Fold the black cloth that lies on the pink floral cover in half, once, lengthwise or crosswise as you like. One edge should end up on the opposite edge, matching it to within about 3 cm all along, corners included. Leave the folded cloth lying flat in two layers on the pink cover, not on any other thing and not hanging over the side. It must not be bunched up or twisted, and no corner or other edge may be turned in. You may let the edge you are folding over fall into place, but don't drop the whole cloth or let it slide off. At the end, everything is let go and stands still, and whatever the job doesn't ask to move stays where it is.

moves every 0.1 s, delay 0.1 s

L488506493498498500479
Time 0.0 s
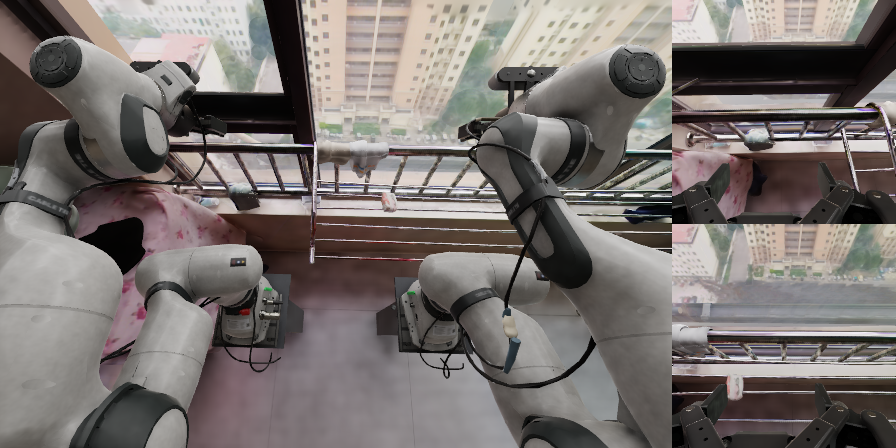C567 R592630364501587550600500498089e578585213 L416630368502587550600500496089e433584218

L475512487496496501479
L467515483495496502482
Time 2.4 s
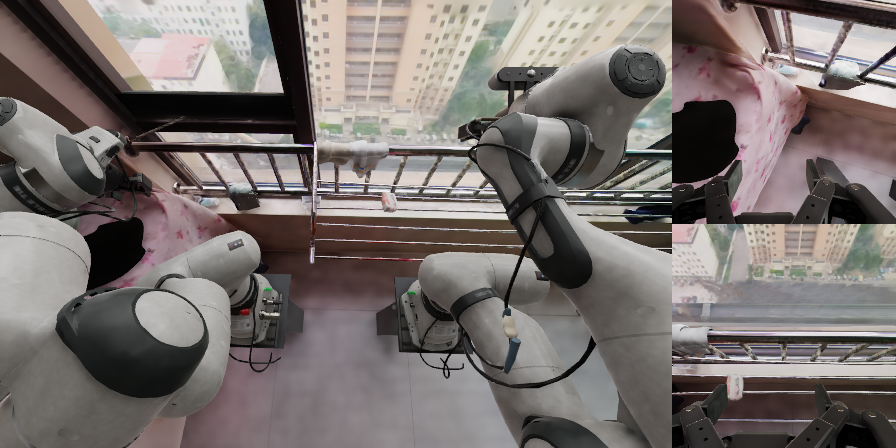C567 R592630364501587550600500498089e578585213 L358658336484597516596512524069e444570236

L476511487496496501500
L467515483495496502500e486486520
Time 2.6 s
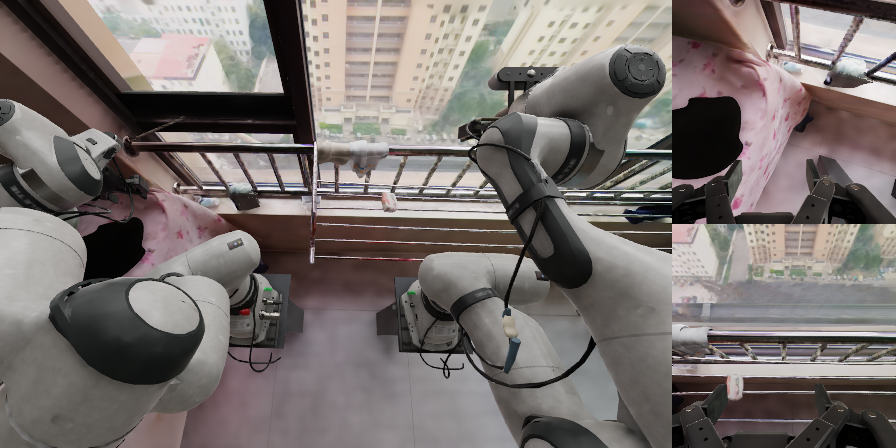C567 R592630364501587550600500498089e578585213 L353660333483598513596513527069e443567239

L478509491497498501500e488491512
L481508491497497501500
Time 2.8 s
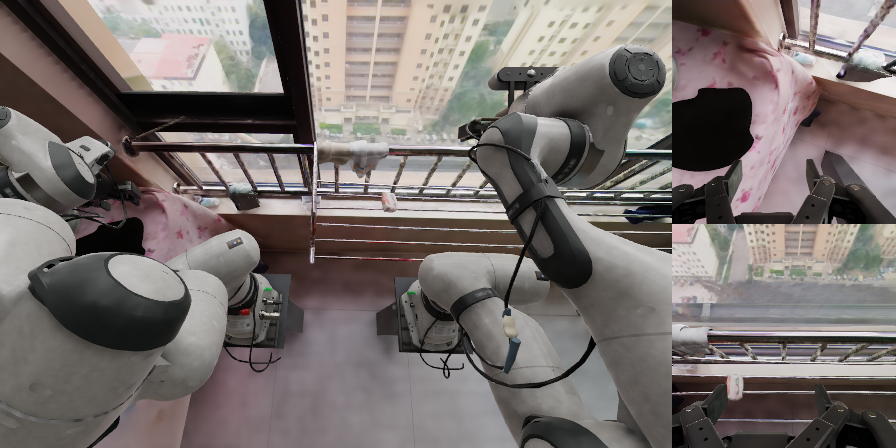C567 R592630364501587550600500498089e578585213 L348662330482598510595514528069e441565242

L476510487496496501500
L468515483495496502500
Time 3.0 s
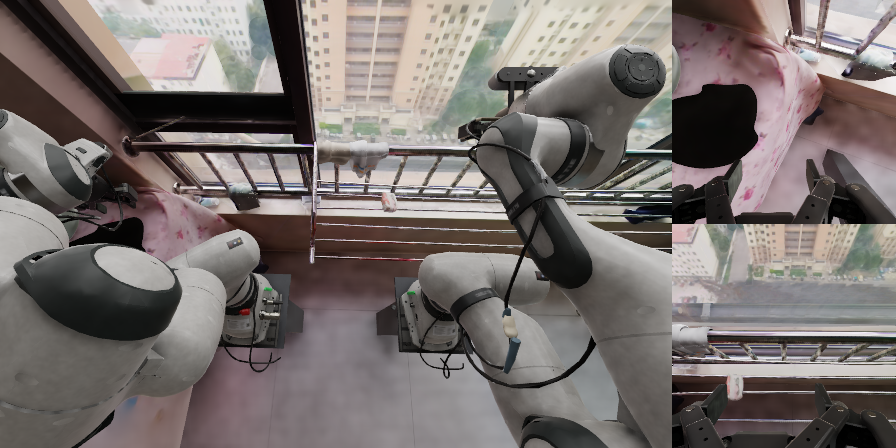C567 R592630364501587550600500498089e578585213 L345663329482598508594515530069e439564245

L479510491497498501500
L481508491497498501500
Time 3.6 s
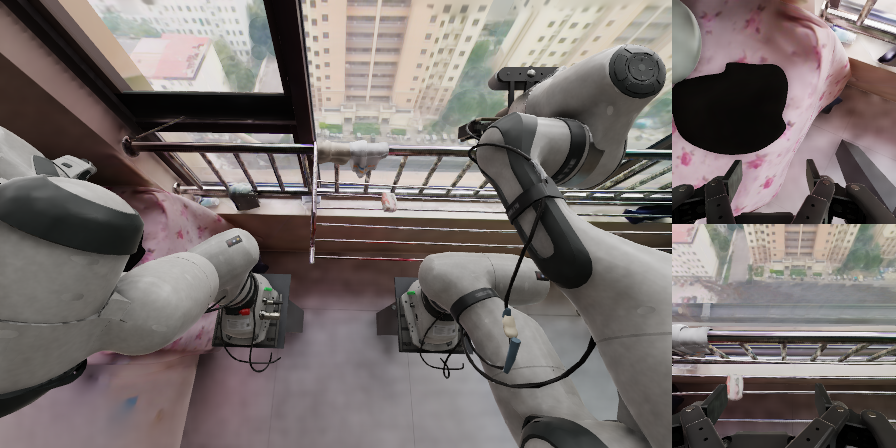C567 R592630364501587550600500498089e578585213 L329671320480598497591520535069e430558258

L485505491498498501500
L483507491497498501500
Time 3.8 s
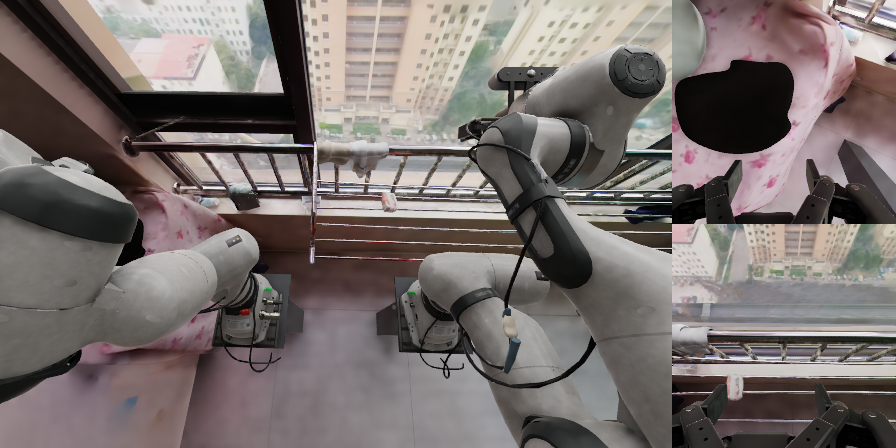C567 R592630364501587550600500498089e578585213 L326672318479598496591521537069e428557261

L487506495
L490504496499499501500
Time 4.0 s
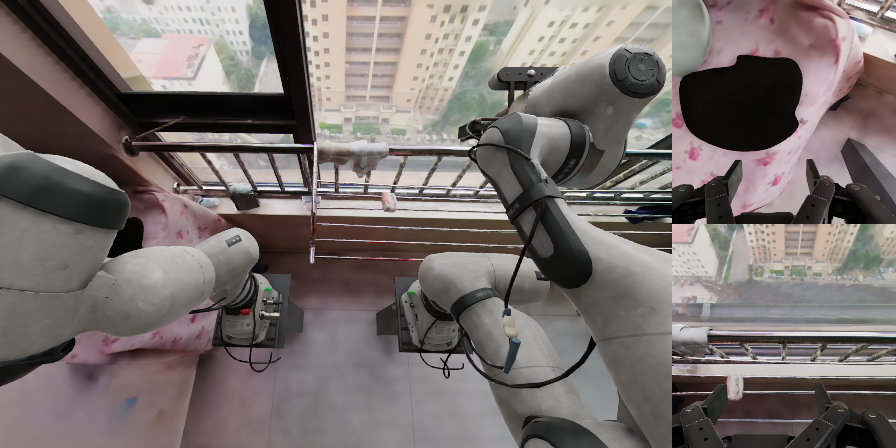C567 R592630364501587550600500498089e578585213 L323674317479597494590522537069e426557263

L492503495499498501500
L493503496
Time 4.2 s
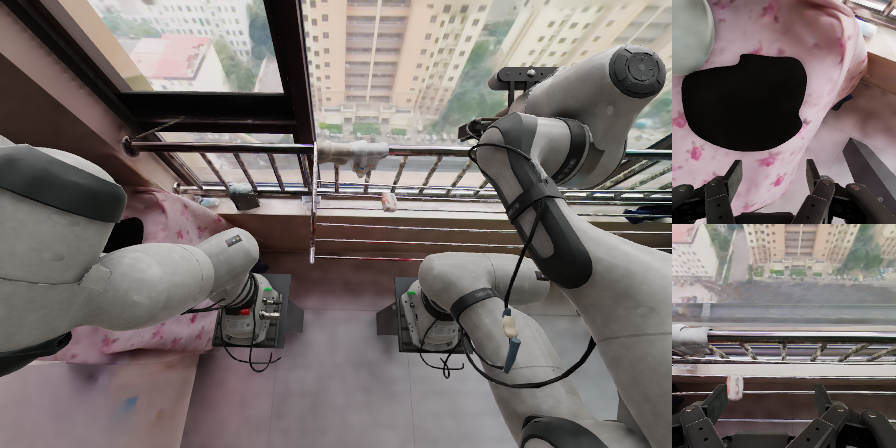C567 R592630364501587550600500498089e578585213 L322674316478597493590523538069e425557264

L493503498
L493503497499499500500
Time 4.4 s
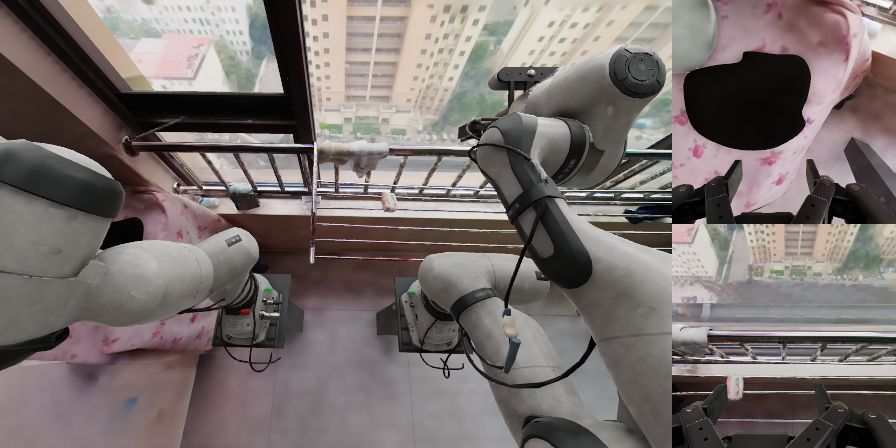C567 R592630364501587550600500498089e578585213 L321675316478597492589523538069e425556265

L493503496
L495502498
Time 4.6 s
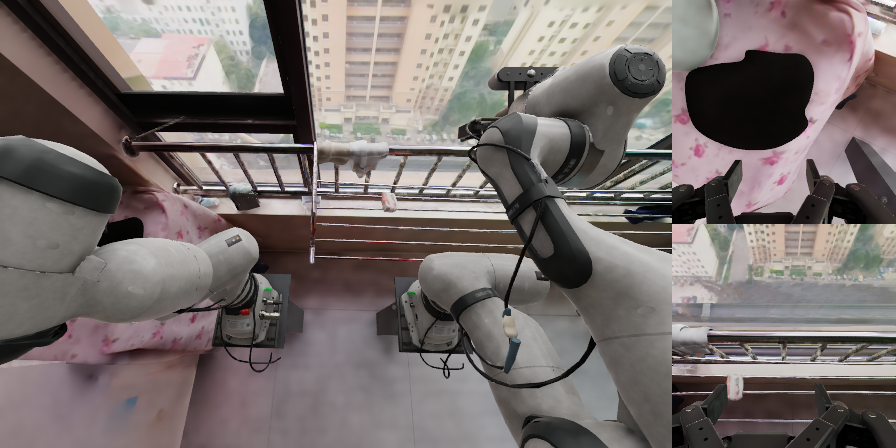C567 R592630364501587550600500498089e578585213 L319676315478597491589524539069e424556267

L498501500
hold
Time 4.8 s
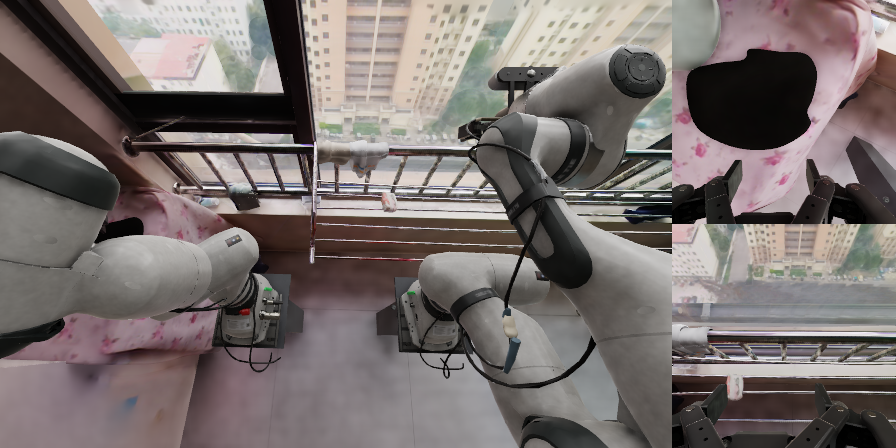C567 R592630364501587550600500498089e578585213 L319676315478597491589524539069e423556267

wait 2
L500515504498501504500
L499529508495501508500
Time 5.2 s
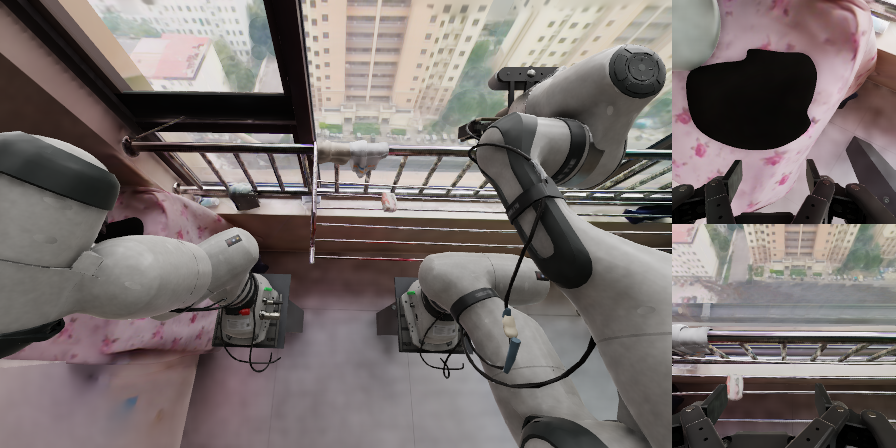C567 R592630364501587550600500498089e578585213 L319677315477597491589525538069e422556269

L500539511494501510500
L498522508497500506500
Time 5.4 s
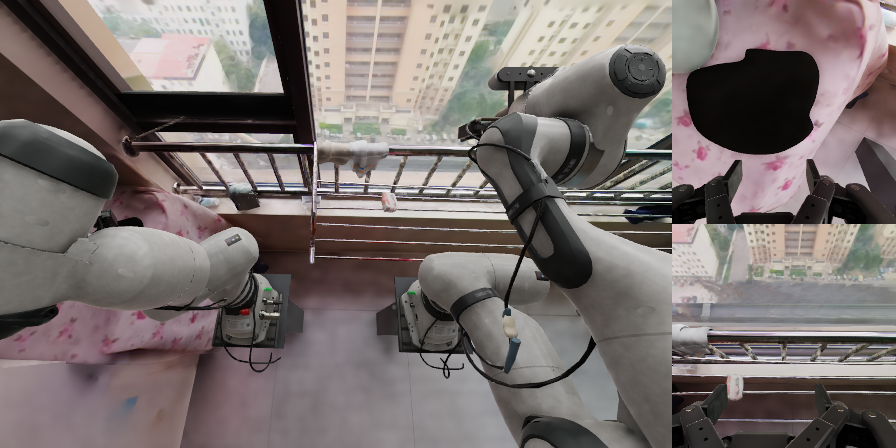C567 R592630364501587550600500498089e578585213 L319686318470594486588533535069e419556274

L497517505497500506500
L497522505496501508500
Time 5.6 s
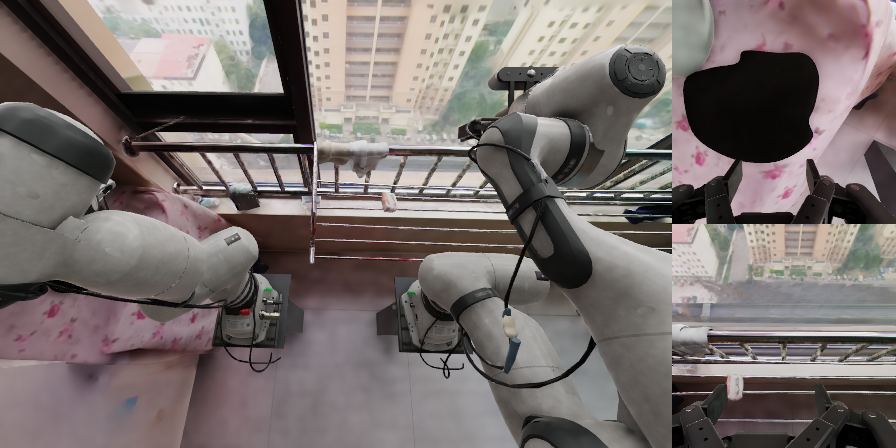C567 R592630364501587550600500498089e578585213 L319688318467593485586536535069e416556279

L500537511495501510500
L499525508497500506500
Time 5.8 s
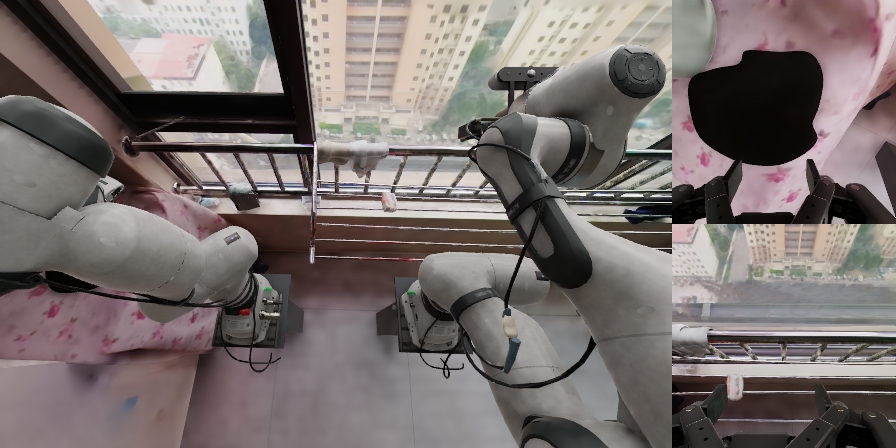C567 R592630364501587550600500498089e578585213 L320697321461590482584543533069e412557284

L495518506497500507500
L496521506497501508500
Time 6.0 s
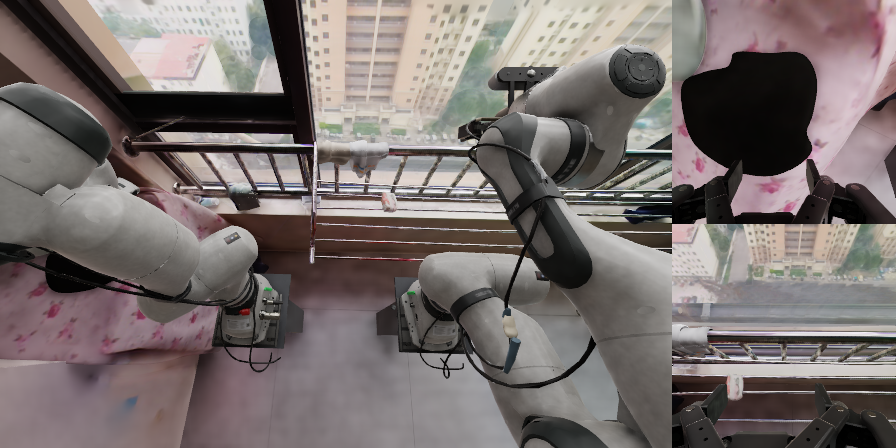C567 R592630364501587550600500498089e578585213 L319699322458589481583546532069e409558289

L500534509495501509500
L498525510497501506500
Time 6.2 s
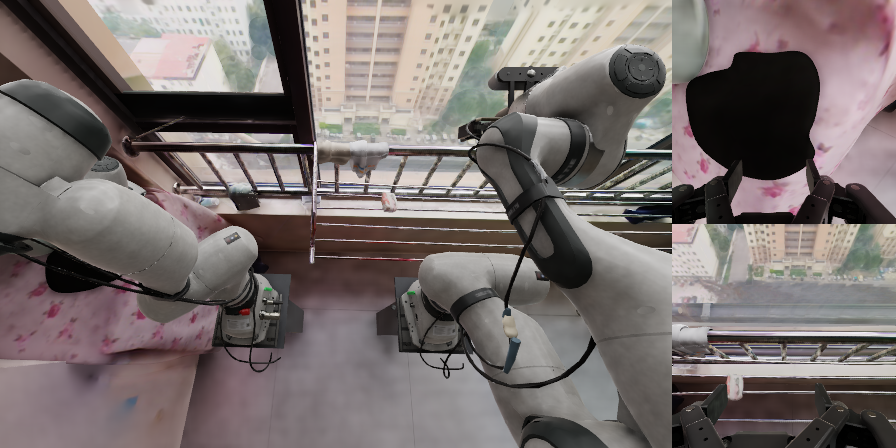C567 R592630364501587550600500498089e578585213 L320708323453585478580552529069e405560295

L495513507498501506500
L497511502498500505500
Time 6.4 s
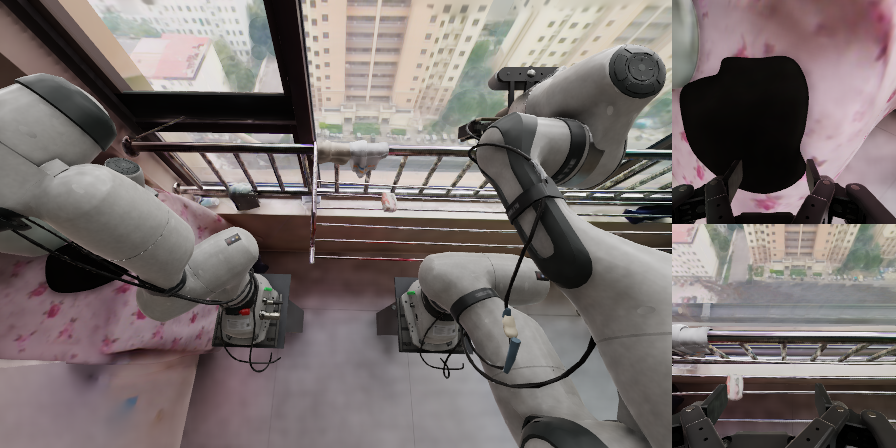C567 R592630364501587550600500498089e578585213 L319710325450583477579555528069e402562300

L500516503497500505500
L499515507498501504500
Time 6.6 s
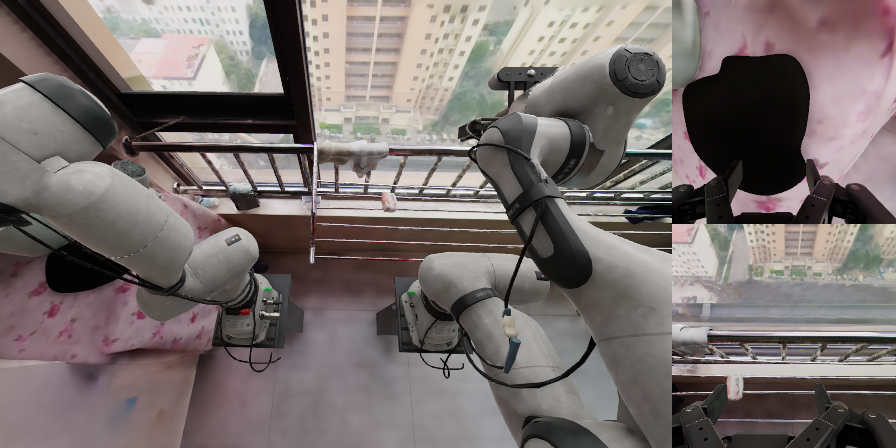C567 R592630364501587550600500498089e578585213 L319714325447581475576559527069e400564303

L498509505499501503500
L497506501499500502500
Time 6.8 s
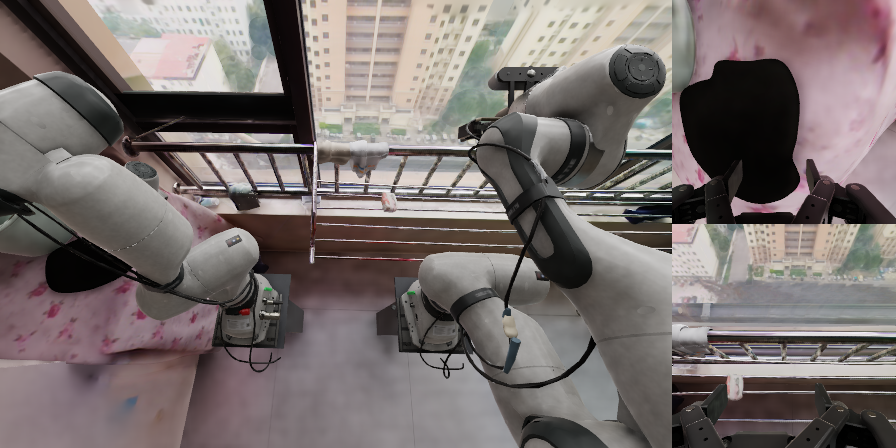C567 R592630364501587550600500498089e578585213 L319716327445579475575560525069e399565306

L498506502499500503500
L499507503499500503500
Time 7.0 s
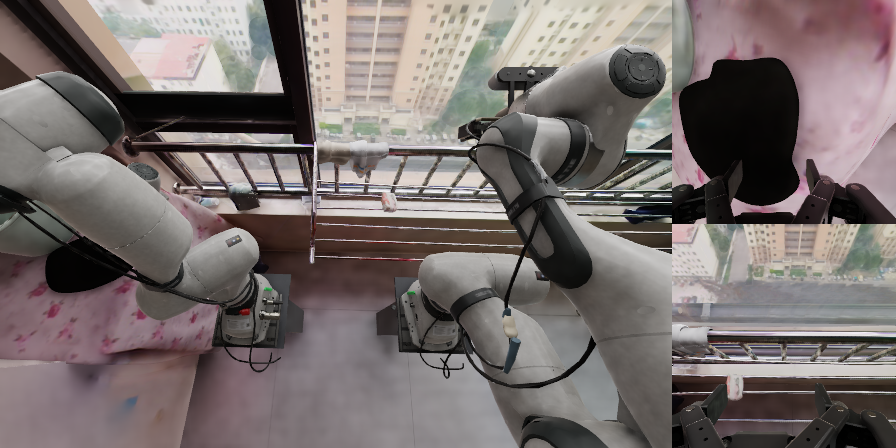C567 R592630364501587550600500498089e578585213 L319717327444579474575562525069e398566308

L499507503
L498506502499500502500
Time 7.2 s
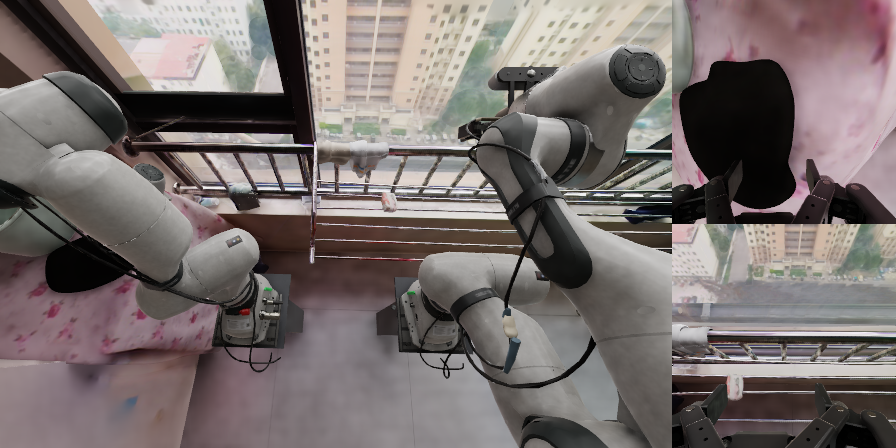C567 R592630364501587550600500498089e578585213 L319719327443578474574563525069e398567310

L498503502
L500502501
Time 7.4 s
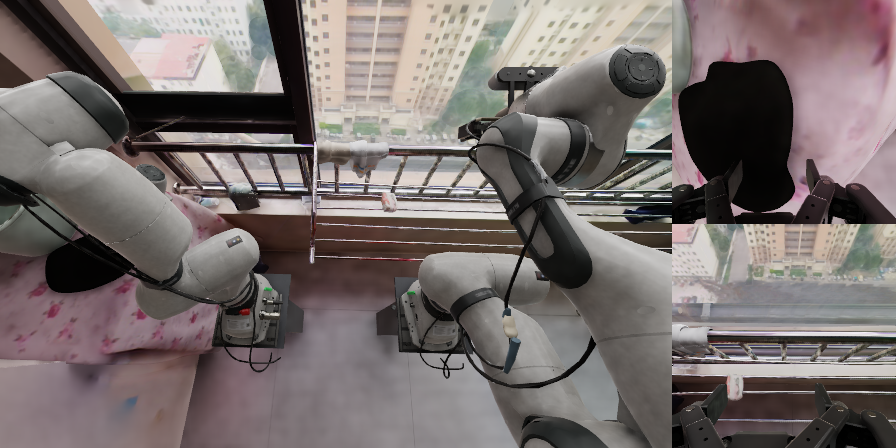C567 R592630364501587550600500498089e578585213 L319720327442577473573564524069e397568311

hold
L498499500
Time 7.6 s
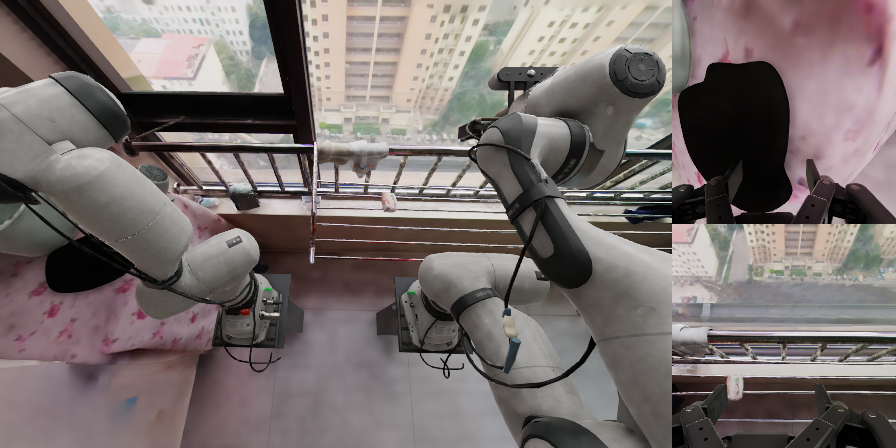C567 R592630364501587550600500498089e578585213 L319720328442577473573564524069e397568311

hold
hold
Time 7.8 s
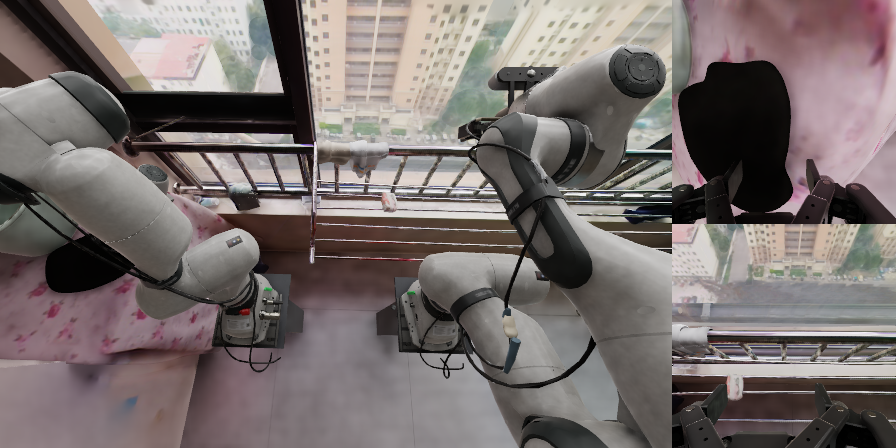C567 R592630364501587550600500498089e578585213 L319720328442577473573564524069e397568311

hold
hold
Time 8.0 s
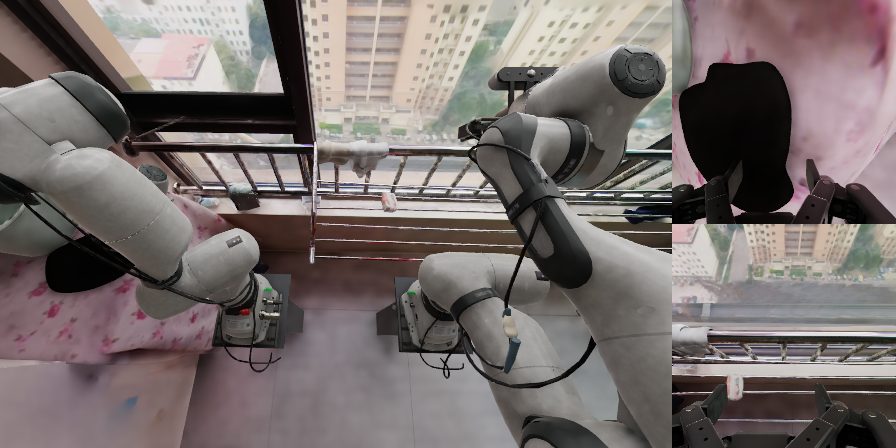C567 R592630364501587550600500498089e578585213 L319720328442577473573564524069e397568311

L498502499
L496504498
L496506498
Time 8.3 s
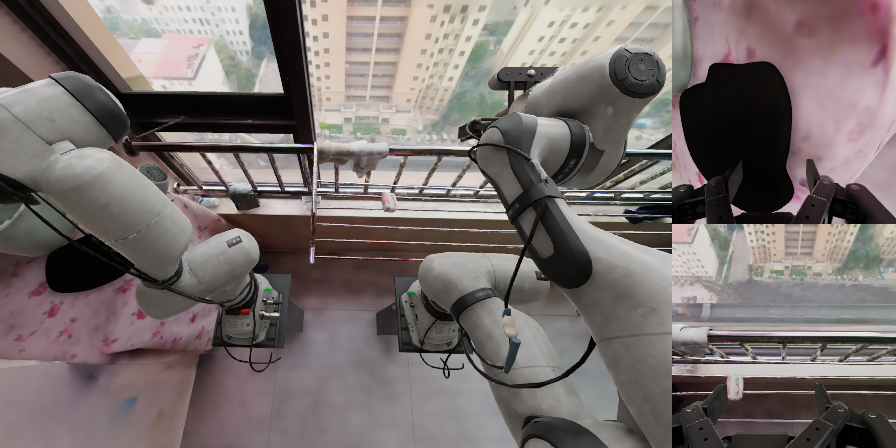C567 R592630364501587550600500498089e578585213 L318720327441576473573564524069e397569312

L496506500
L496506500
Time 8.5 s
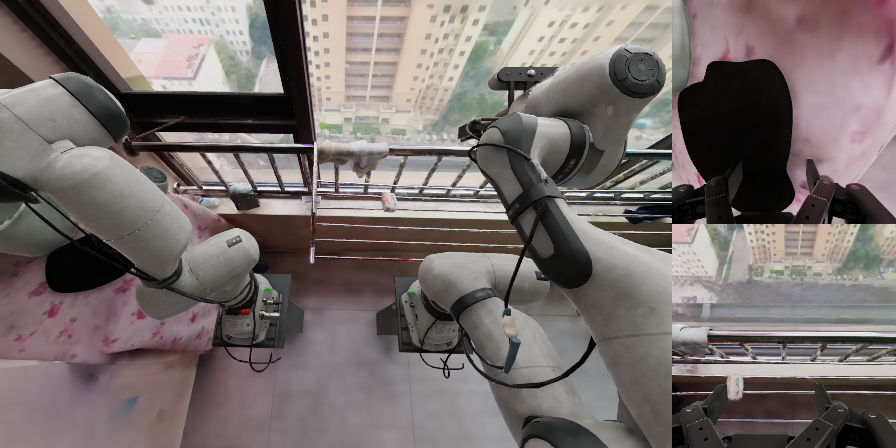C567 R592630364501587550600500498089e578585213 L317721327441576473573564524069e396570313

L496505499
L496506498
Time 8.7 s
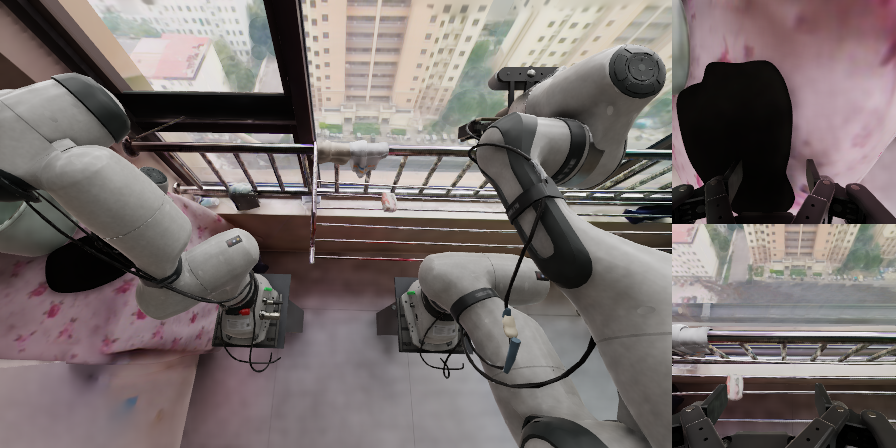C567 R592630364501587550600500498089e578585213 L316722327441576473573564524069e395570313

L496506499
L496506500
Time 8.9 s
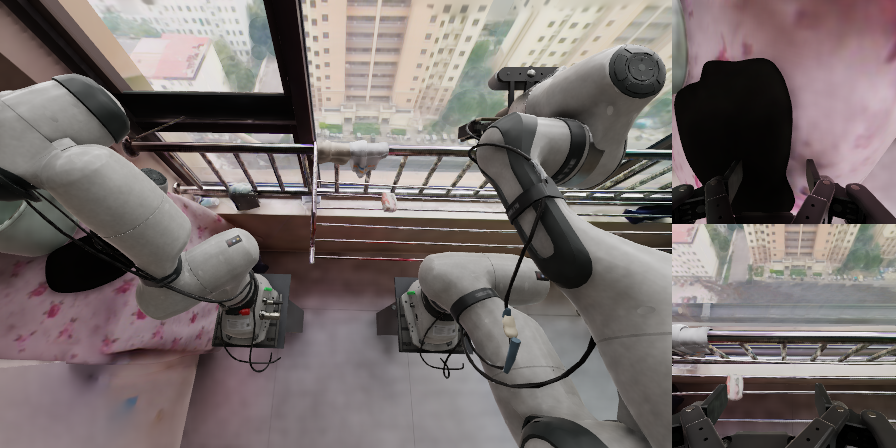C567 R592630364501587550600500498089e578585213 L316723326441576473573564524069e394571314

L496506499
L495506499
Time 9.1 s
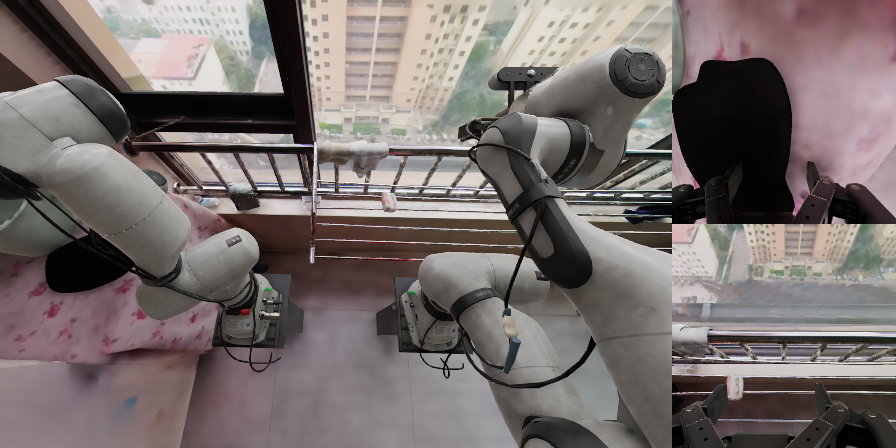C567 R592630364501587550600500498089e578585213 L315724326441576473573564524069e394572315

L500500500
hold
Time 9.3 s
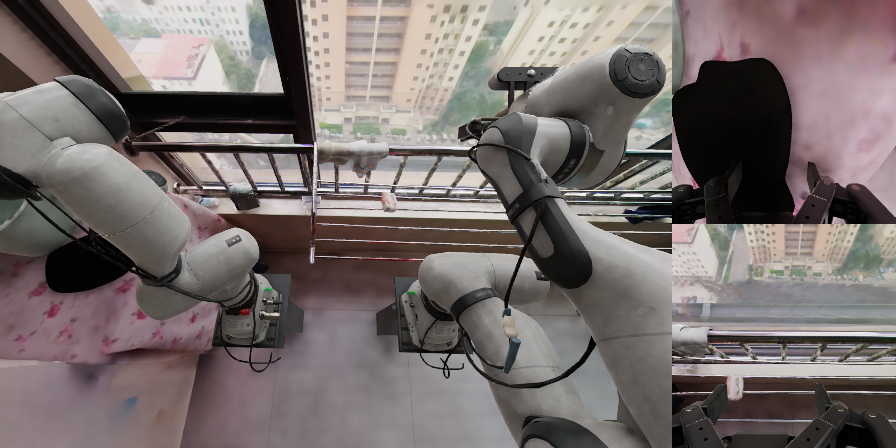C567 R592630364501587550600500498089e578585213 L315724326441577473573564524069e393572315

L501499500
hold
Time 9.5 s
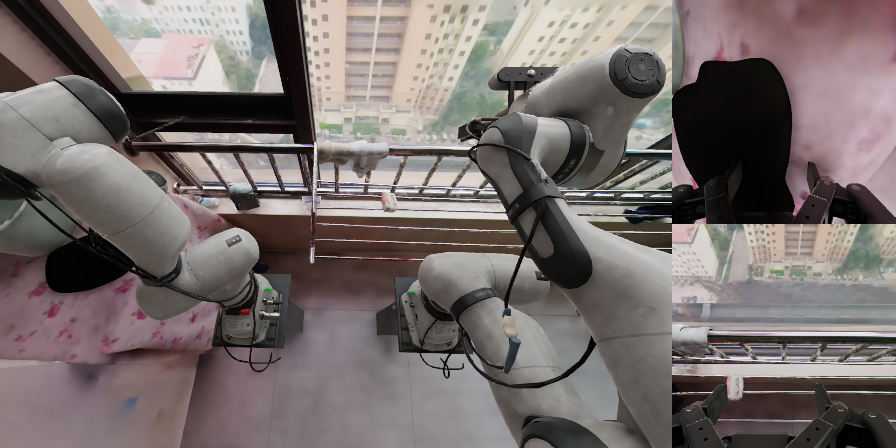C567 R592630364501587550600500498089e578585213 L315724326441577473573564524069e393572315

L500499500500500500460
L500499499500500500460
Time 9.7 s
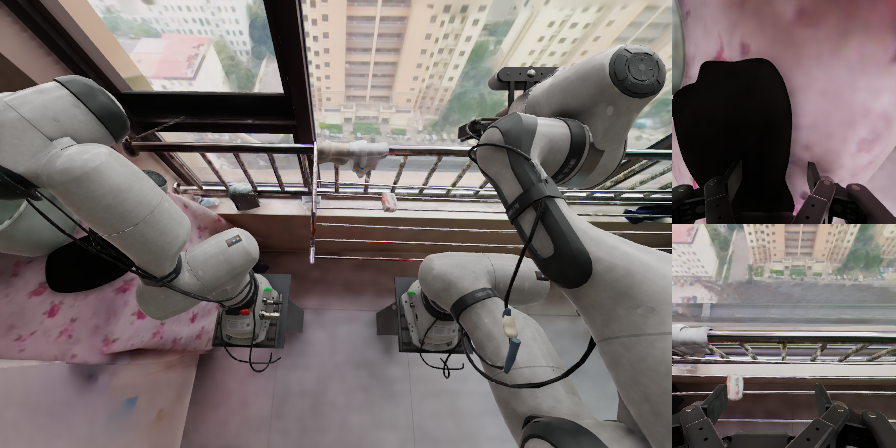C567 R592630364501587550600500498089e578585213 L315724326441577474573564524068e394572314

L500499499500500500460
L501500499500500500460
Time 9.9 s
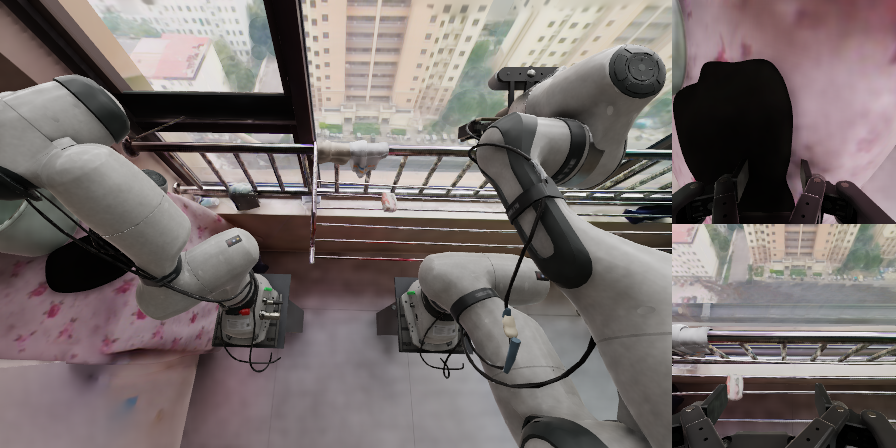C567 R592630364501587550600500498089e578585213 L315723327441576474573564524048e394571314

L501502499500500499460
L502502499500500499462
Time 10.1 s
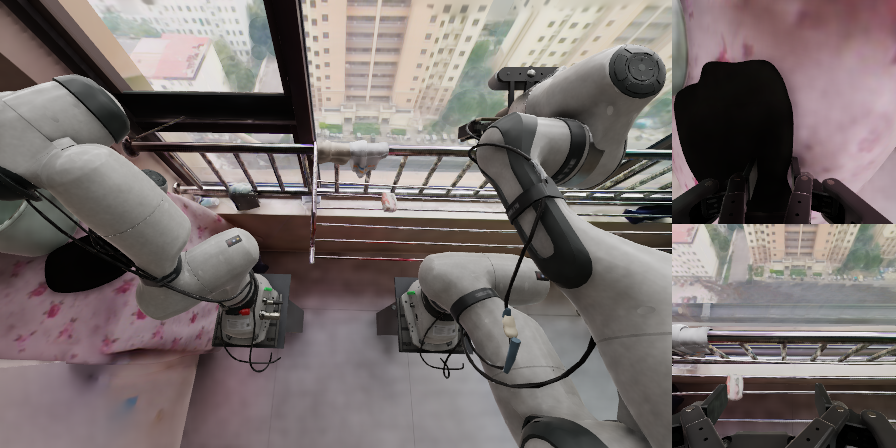C567 R592630364501587550600500498089e578585213 L315723327441576474573564524030e394571314

L501502499500500499471
L501502499500500499476
